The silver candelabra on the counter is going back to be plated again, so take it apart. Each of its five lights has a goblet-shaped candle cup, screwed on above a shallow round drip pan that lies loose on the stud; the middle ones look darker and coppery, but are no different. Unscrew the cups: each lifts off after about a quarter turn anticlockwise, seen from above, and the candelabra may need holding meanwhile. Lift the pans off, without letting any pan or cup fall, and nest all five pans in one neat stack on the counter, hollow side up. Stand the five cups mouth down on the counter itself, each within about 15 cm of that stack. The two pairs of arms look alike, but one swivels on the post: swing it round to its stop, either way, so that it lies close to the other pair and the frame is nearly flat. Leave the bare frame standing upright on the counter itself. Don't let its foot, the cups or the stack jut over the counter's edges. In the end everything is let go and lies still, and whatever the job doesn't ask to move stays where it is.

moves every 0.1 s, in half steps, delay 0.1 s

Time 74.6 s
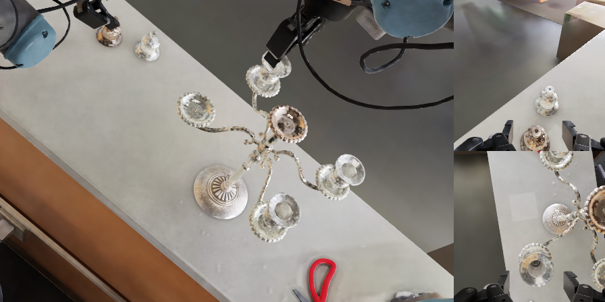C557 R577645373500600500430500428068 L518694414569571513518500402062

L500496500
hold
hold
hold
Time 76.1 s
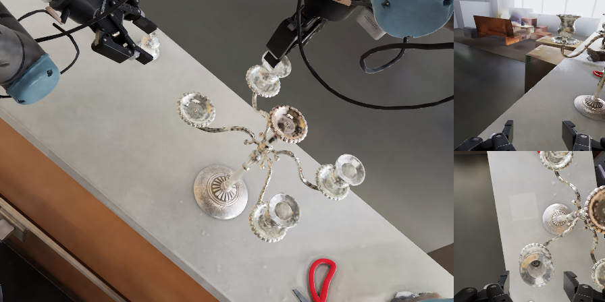C557 R577645373500600500430500428068 L535679386588546492493496400062

L523426294498552454500
L509442326497544463500
L502462378499532475500
L498480426499520485500
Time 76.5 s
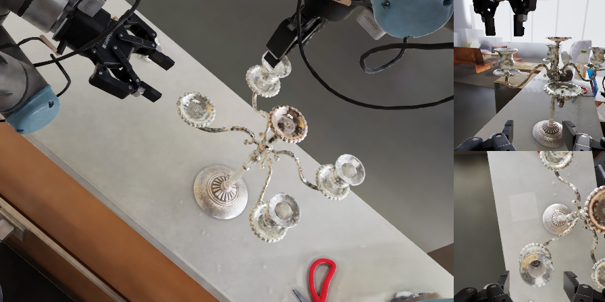C557 R577645373500600500430500428068 L539670363592529473472499404062

L498492460500510494500
L499498481
L500502489
L501502496
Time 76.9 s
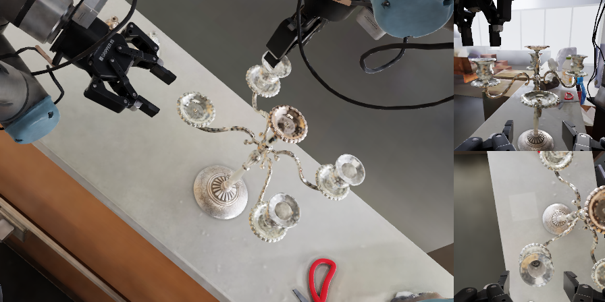C557 R577645373500600500430500428068 L539668357591525468467500406062

hold
hold
hold
hold
R500508500 L511504496500500500478
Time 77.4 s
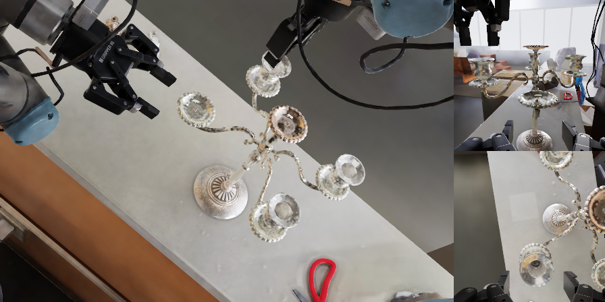C557 R577645373500600500430500428068 L539668356591524467466500406062

R500516500 L521506492500500500478
R500524500 L532510488500500500478
R500530500 L538510486
R500534500 L541510485500498500486
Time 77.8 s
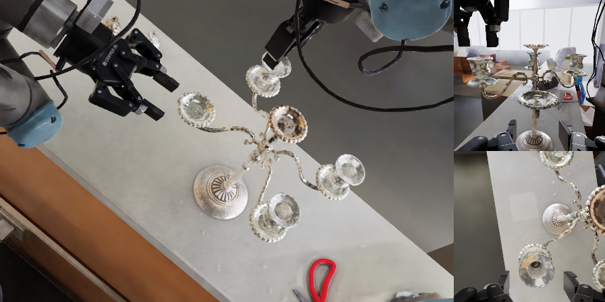C557 R577646372500600500430500428068 L541669355591525467466500406047

R500536500 L543510484
R500538500 L545512484
R500538500 L545512484
R500538500 L545512484
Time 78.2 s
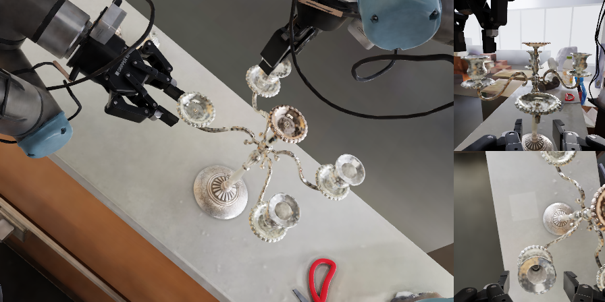C557 R577650372500600500430500428068 L546670353591525468467500406040

R500538500 L545512484
R500532500 L536508489
R498526501 L527506492
R499518503500500500460 L518504496500500500460
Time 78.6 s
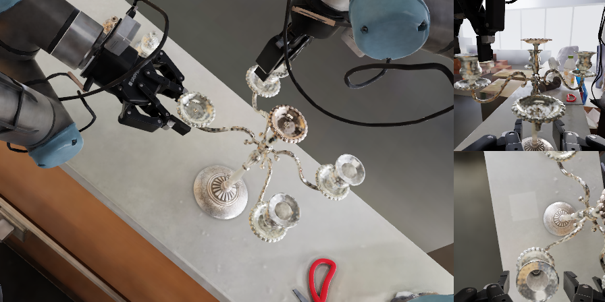C557 R577654372500600500430500428068 L551671351591525468467499406040

R499512503500500500460 L510502498500500500460
R501508502500500500460 L506500500500500500460
R501506502
R500504500500500500460 L503500501500500500468
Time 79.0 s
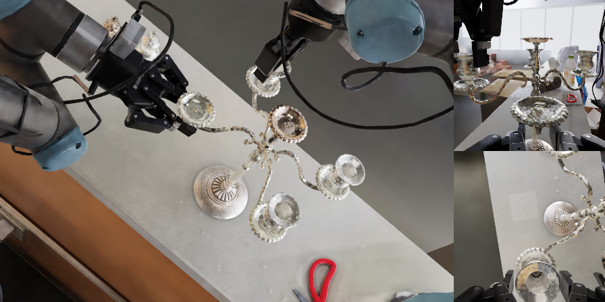C557 R577655372500600500430500428054 L552672351591525468467499406024

R500504500497500499460 L503500501500500500484
R500504500497500499460 L500500500500500500493
R500502500497500499460 L500502500500500500493
L500502500500500500493
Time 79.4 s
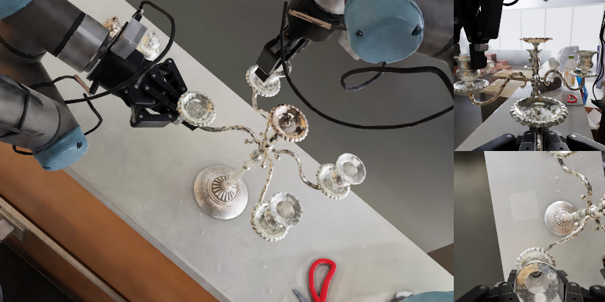C557 R577655373500600501430501428050 L553672351591525468467500406008

hold
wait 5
R501500497500484500490
R501500497500466500490
R501500497500450500490
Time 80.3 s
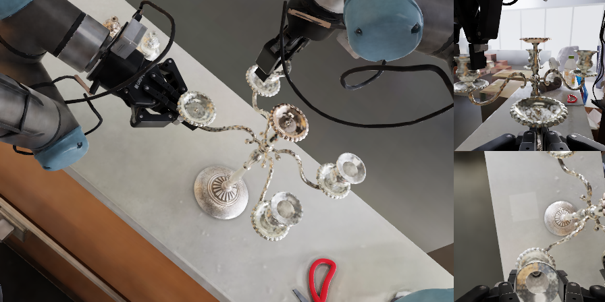C557 R577656373500600500432500427050 L553672351591524468467500406008

R501500497500440500490
R499500498500434500490
R499500498498432501490
R499500498498430501490
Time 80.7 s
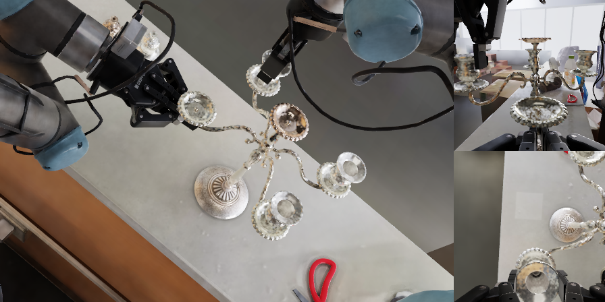C557 R577656373500600500450501413050 L553672351591524468467500406008

R501500497498430501490
R501500497500430500490
R501500497500430500490
R502500499500430500490
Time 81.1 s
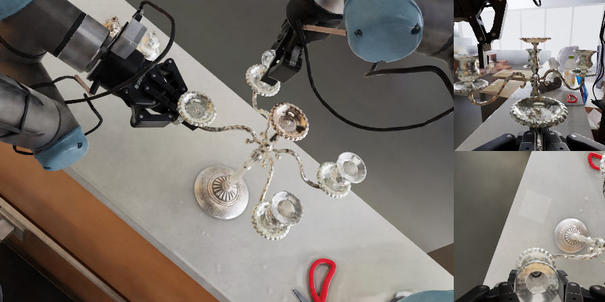C557 R577656372500600500478500403050 L553672351591524468467500406008

R501500497500430500490
R501500497500430500490
R501500497500430500490
R501498497500430500490
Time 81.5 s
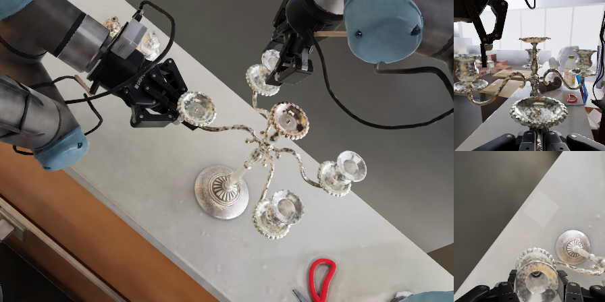C557 R577656372500600501507500400050 L553672351591524468467500406008

R501496497498430501490
R502494499498430501490
R502492499498430501490
R502490499500430500490
